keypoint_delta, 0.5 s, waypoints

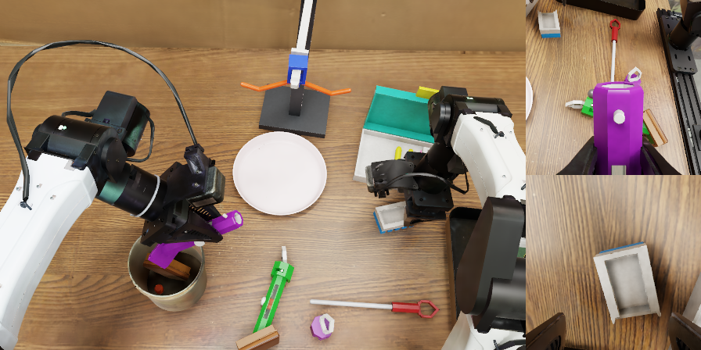R 267 785 342, -13 99 -9, 1 9 100, 65. L -59 631 240, 77 62 -16, -3 -22 -98, 24. Camera 867, 1 89 46, 100 -1 0

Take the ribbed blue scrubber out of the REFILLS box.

R465498485507510516633488471 L500500500500506524499495477
